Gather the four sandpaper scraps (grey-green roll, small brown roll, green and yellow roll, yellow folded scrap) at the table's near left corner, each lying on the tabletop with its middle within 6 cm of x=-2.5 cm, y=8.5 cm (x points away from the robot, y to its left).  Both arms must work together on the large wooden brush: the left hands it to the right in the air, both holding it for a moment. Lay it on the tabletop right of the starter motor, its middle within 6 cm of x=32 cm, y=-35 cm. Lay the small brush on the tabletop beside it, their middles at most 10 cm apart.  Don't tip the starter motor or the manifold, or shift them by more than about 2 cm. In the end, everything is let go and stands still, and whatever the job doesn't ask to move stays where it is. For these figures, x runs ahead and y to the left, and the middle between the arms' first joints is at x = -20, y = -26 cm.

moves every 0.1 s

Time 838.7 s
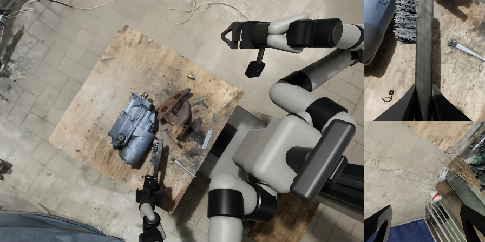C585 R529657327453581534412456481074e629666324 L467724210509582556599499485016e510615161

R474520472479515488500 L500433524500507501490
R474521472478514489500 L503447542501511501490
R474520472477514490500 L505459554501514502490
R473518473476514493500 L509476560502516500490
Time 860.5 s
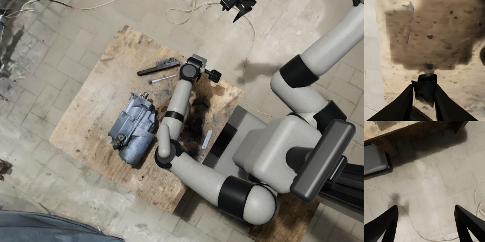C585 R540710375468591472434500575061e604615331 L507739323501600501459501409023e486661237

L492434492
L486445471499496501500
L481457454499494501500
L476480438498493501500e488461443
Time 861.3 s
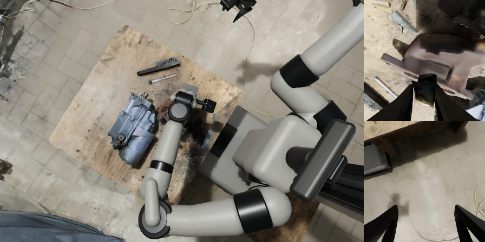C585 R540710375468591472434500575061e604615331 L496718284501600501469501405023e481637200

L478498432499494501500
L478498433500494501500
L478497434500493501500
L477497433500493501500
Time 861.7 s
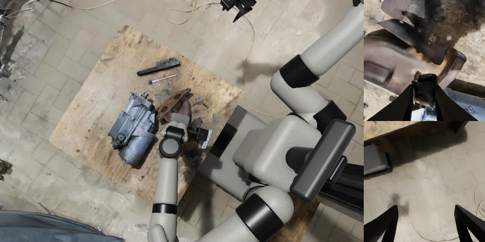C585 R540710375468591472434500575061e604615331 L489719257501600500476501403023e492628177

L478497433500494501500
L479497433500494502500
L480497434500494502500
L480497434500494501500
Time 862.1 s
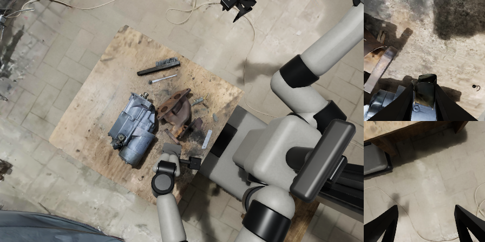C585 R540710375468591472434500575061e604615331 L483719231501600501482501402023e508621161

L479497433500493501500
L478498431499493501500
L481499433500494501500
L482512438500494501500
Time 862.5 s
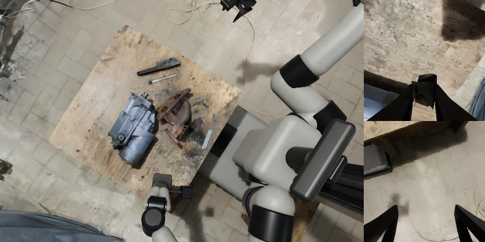C585 R540710375468591472434500575061e604615331 L474719204499600501490501401023e520619155

L484525441500494500500
L492542462500497499500
L498554480
L501552498
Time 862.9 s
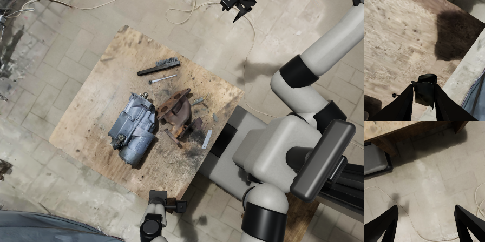C585 R540710375468591472434500575061e604615331 L471736190499600501494501400023e516622156

L501546502
L499536501
L501530500
L500519501
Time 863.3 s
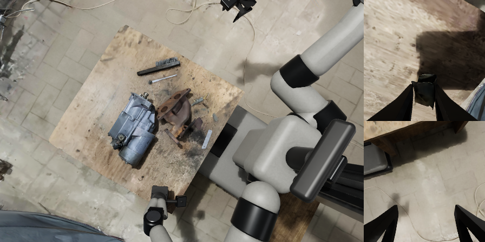C585 R540710375468591472434500575061e604615331 L471749190500600501493501400023e507627160

L500513500
L499506500
L498502500
L498501500
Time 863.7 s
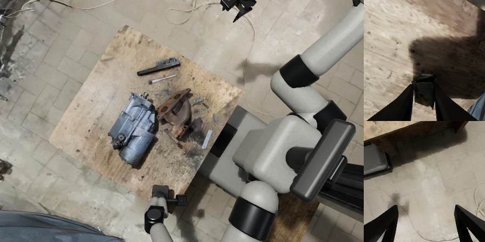C585 R540710375468591472434500575061e604615331 L471751190500600501493501400023e505629160

L498501500
L498500500
L498500499
hold
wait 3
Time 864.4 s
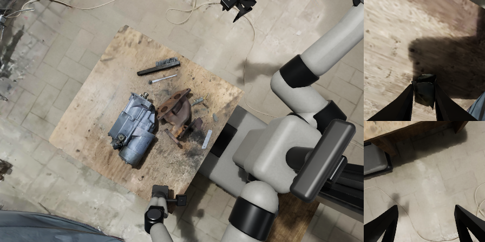C585 R540710375468591472434500575061e604615331 L471751190500600501493501400023e505629160

L499500500500499500514
L499500500500499500513
L500500500500500500508
hold
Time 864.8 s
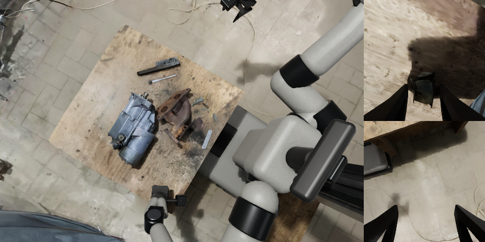C585 R540710375468591472434500575061e604615331 L471751190499600501494501400034e506628160

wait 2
L500493501
L500487501
L509476509500506500500
L517468517499511500500
L529475532500521500500
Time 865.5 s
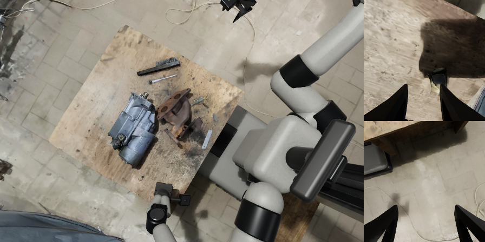C585 R540710375468591472434500575061e604615331 L476743196500600501482501402034e510625159

L535485539500527501500
L542494544499530500500
L542497545499531500500
L539498545500531500500
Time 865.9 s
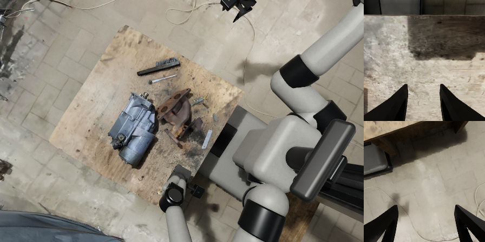C585 R540710375468591472434500575061e604615331 L492740213500600501445501416034e508625161

L541498544500531500500
L541498545500531501500
L541498545499531500500
L540499547499531500500
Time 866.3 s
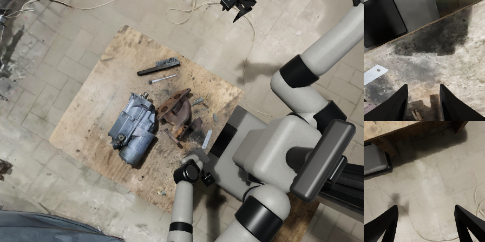C585 R540710375468591472434500575061e604615331 L508740232499600501416500446034e496631171

L540500549500532500500
L540499551500532499500
L538499551499531499500
L530500554500531500500
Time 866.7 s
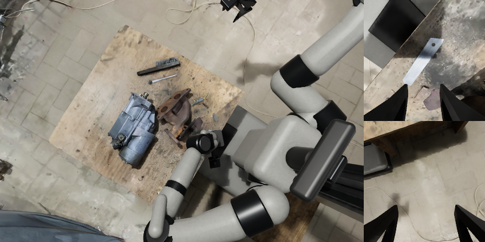C585 R540710375468591472434500575061e604615331 L522740253500600501401500487034e483640195

L527500557500531500500
L519499561500530499500
L512498565500530499500
L502499561500525500500
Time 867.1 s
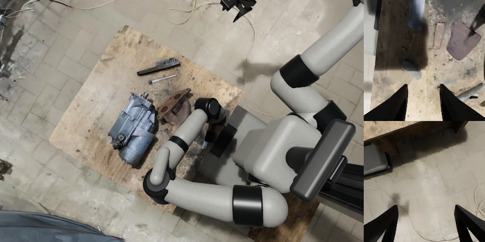C585 R540710375468591472434500575061e604615331 L526739278500600500404500527034e481649223

L496500557500521500500
L494502547499518499500e512528536
L494504540500515500500
L498508528499511500500
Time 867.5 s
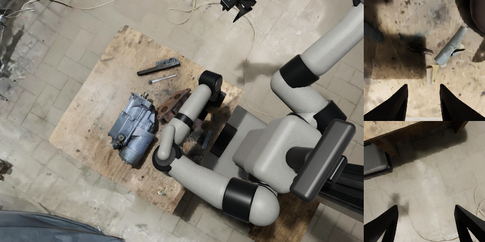C585 R540710375468591472434500575061e604615331 L523740297499600501413499549034e486658238

L500511521499507499500
L500510510499504499500e507491513
L500508503e505480510
L498502501
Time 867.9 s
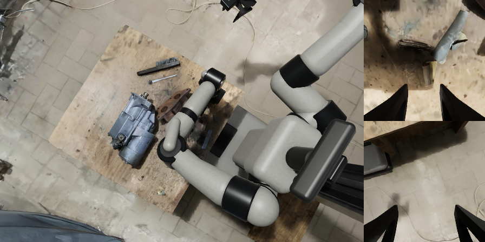C585 R540710375468591472434500575061e604615331 L523745300501600499416501554034e489659242

L498498503
hold
hold
hold
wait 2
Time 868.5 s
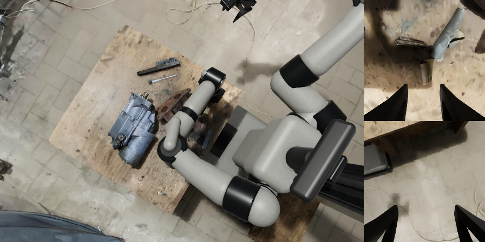C585 R540710375468591472434500575061e604615331 L523745300500600500416501554034e489658243

hold
L498505501
L497512502
L496517502
L500518500e505497506
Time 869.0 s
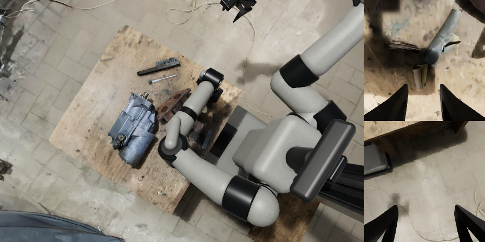C585 R540710375468591472434500575061e604615331 L522749301500600500415500553034e489659243

L502515500e505495507
L500510500
L500505502
L501505501
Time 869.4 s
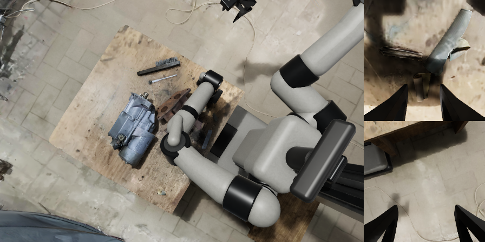C585 R540710375468591472434500575061e604615331 L522752301500600500415500553034e491658245

L500503500
L501502500
L501502499
L501502499
L501502500
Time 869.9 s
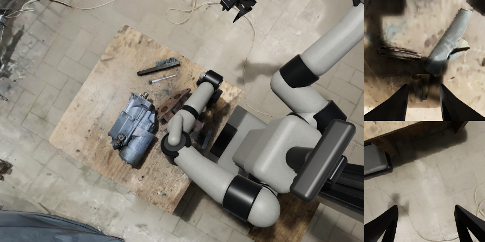C585 R540710375468591472434500575061e604615331 L522753301500600500415500553034e491658245

hold
hold
L499501500500499500495
L499501499500499500495
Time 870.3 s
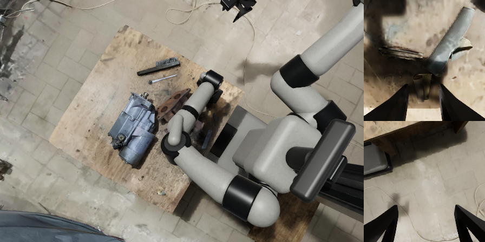C585 R540710375468591472434500575061e604615331 L522753301501600500415500553032e491659245

L499501500500499500492
L500501500500500500492
L500501500500500500492
L500501499500500500492
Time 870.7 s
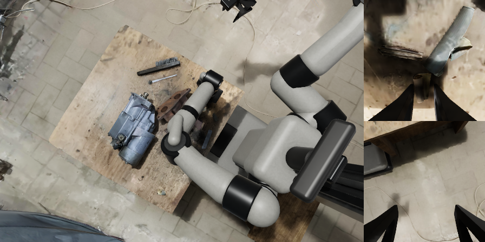C585 R540710375468591472434500575061e604615331 L522753302501600500415501553020e491659245

L500501499500500500492
L500501499500500500492
L500501499500500500494
L500501499500500500494
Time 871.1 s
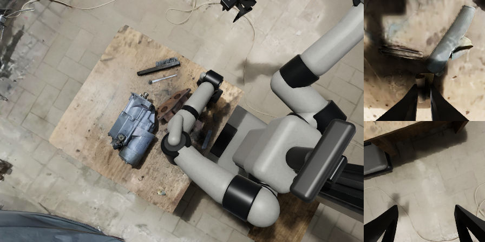C585 R540710375468591472434500575061e604615331 L522753302501600500415501553014e491659245

L500501499500500500495
L500494499500500500495
L499487500500500500506
L500475488500495501500
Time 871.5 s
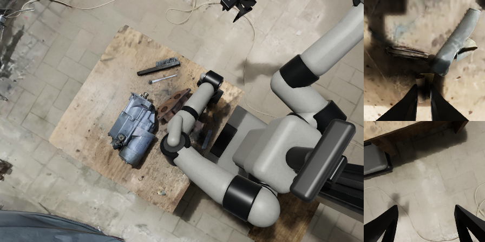C585 R540710375468591472434500575061e604615331 L523751300502600500414501552014e490658243

L501464478500491502500
L504474455499484501500e481472465
L502486440499478501500e481467455
L496494433499474502500
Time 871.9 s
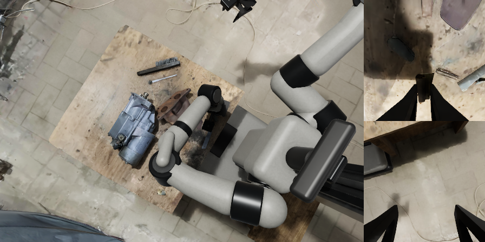C585 R540710375468591472434500575061e604615331 L528743282502600500404502529014e483649229

L492495436500472502500
L485496439500471502500
L481497440500470501500
L475497445500469501500
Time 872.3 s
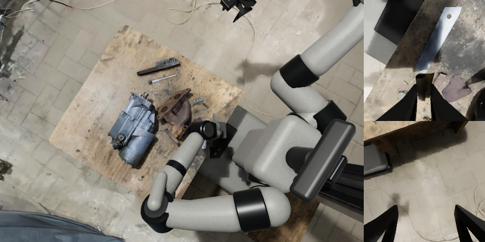C585 R540710375468591472434500575061e604615331 L524743256502600500401502488014e482641202

L472497446500469501500
L468497450501470502500
L469497450501470502500
L467496452500470502500
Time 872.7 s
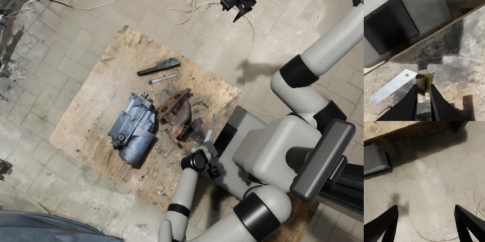C585 R540710375468591472434500575061e604615331 L513743234501600499414501448014e492632176

L466496453501470501500
L464496454501470502500
L463498451500469502500
L464497452501469502500
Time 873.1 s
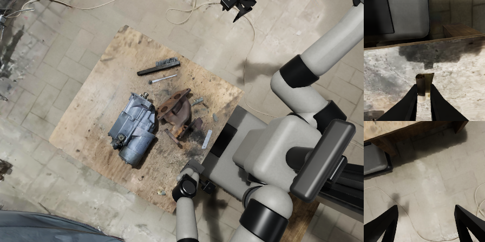C585 R540710375468591472434500575061e604615331 L501742214500600500443500418014e507625161

L467497452501469501500
L469499456500472501500
L470500460501474501500
L474506468502478501500
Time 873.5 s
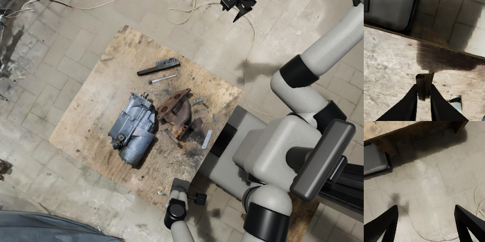C585 R540710375468591472434500575061e604615331 L490743196500600500479500402014e516623156

L479513472501481501500
L489519485501488500500
L493520496501495500500
L498515504
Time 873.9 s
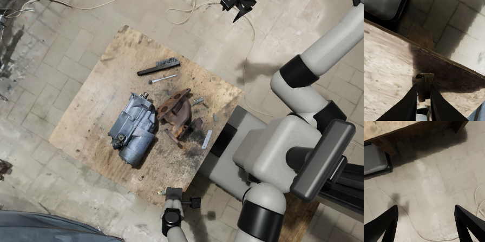C585 R540710375468591472434500575061e604615331 L486751188500600499494499400014e513625157

L499510506
L497504505
L497500504
L497499504
L497500504
L498500504
L497499504
L497499504
L497500504
L497498504
L497497504
L497497504
L498497504
L498498504
L498498504
L497498504
L497497504
L498498503
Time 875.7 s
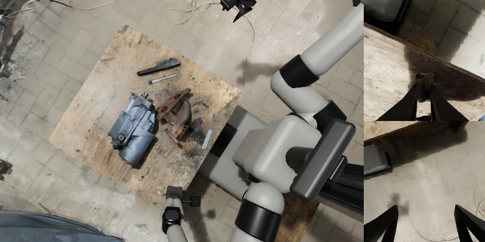C585 R540710375468591472434500575061e604615331 L486752188500600500494500400014e511626158

L498498502
L499499502
hold
hold
hold
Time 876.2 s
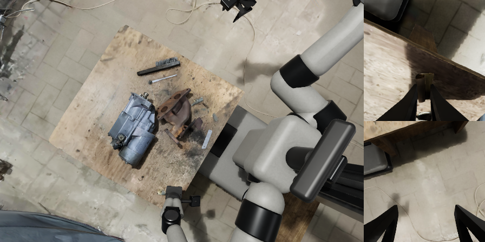C585 R540710375468591472434500575061e604615331 L485752189500600500494500400014e511626158

L500500500500500500514
L500500500500500500509
L500500500500500500505
hold
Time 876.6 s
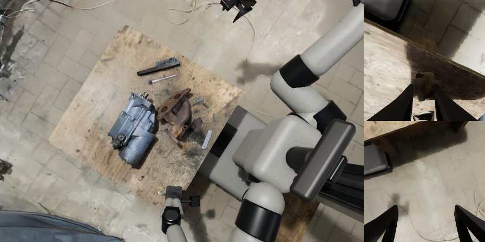C585 R540710375468591472434500575061e604615331 L485752189500600500494500400023e512625158

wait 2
L499493501
L499487501
L498470501
L497457500
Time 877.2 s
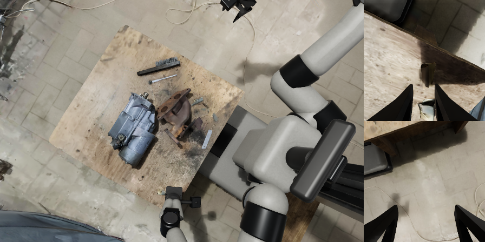C585 R540710375468591472434500575061e604615331 L486744190501600501493501400023e518623156

L495444506
L495438510500497502500
L503449530500494503500
L509462544499491504500
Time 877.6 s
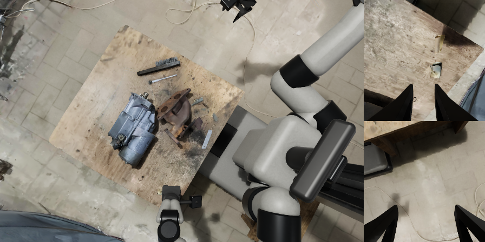C585 R540710375468591472434500575061e604615331 L485722199498600501499501400023e532619151

L517481559500491503500
L516493559500490503500
L518500561499490503500
L523502562498491502500
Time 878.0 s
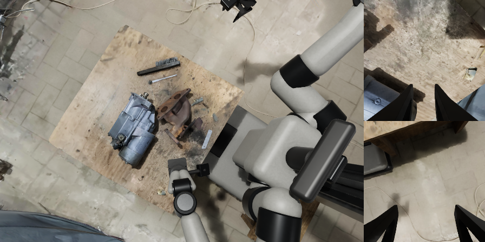C585 R540710375468591472434500575061e604615331 L490718224491600501515502401023e523620155

L525504563498492502500
L524505562498492503500
L524505564498493504500
L526505565497494504500e430523588
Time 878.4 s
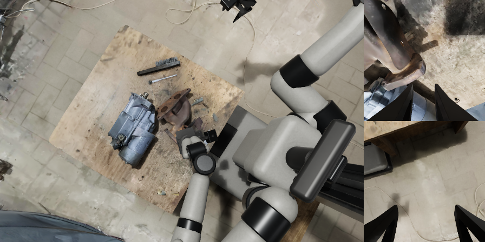C585 R540710375468591472434500575061e604615331 L497719250485599497530502405023e496626175

L528507565497495505500e445524604
L524506566496495508500
L523506569496495509500
L528509566496495507500
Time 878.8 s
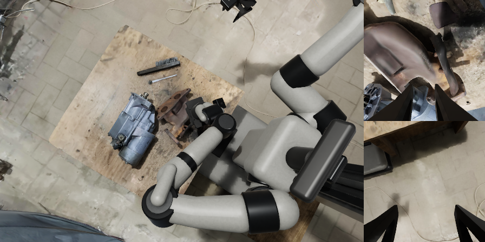C585 R540710375468591472434500575061e604615331 L503720273475596492538502408023e482634212

L525520555496495506500
L520529547497496506500
L515539525497498503500
L510542509497499500500
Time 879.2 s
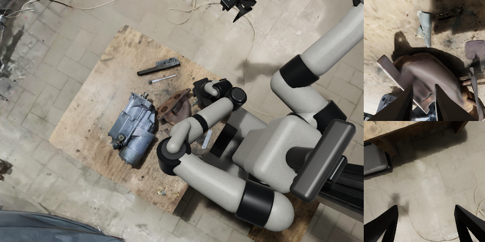C585 R540710375468591472434500575061e604615331 L509732292468593485544501410023e489645241

L504536499
L500529500
L501519499
L502513499e503507504
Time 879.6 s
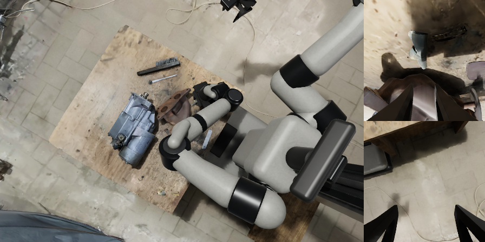C585 R540710375468591472434500575061e604615331 L509742292468593484545500411023e490654242

L500506501e502501503
L501503499
hold
hold
L499506499500500501500
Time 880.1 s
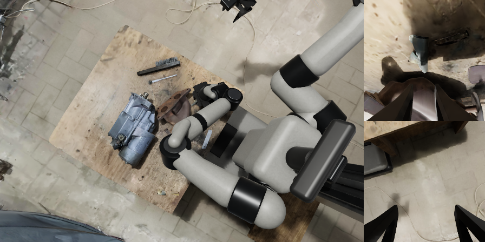C585 R540710375468591472434500575061e604615331 L510743292469594484545500411023e490654243

L498510498500499501500
L497513498500498501500
L497514498
L497514499500498501500
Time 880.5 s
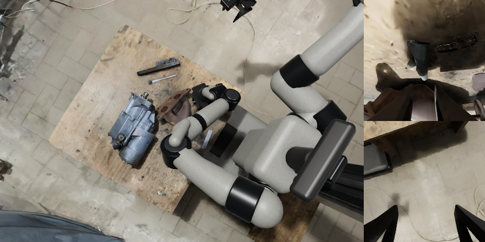C585 R540710375468591472434500575061e604615331 L508748291468593483546500411023e490657243

L497513499
L498510499501498500500
L498509498
L498507499500499501500
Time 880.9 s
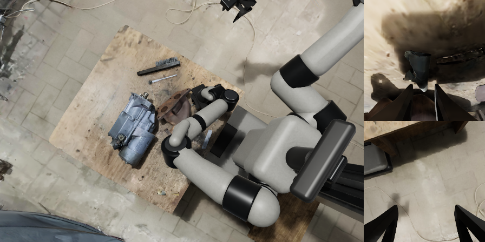C585 R540710375468591472434500575061e604615331 L508751290468593483548500412023e491660243

L496506499e502502502
L498505499
L501503499
L501502498
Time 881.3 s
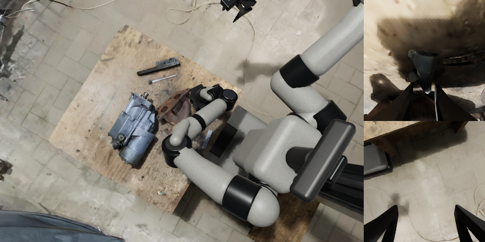C585 R540710375468591472434500575061e604615331 L506752291466593483548501412023e491661243

L502502498
L502502498
L502502498
L502502498
L502502498
L502502498
L502502498
L501501498500499499495
L502501498500499499495
L502501500500499500492
L501501500500500500492
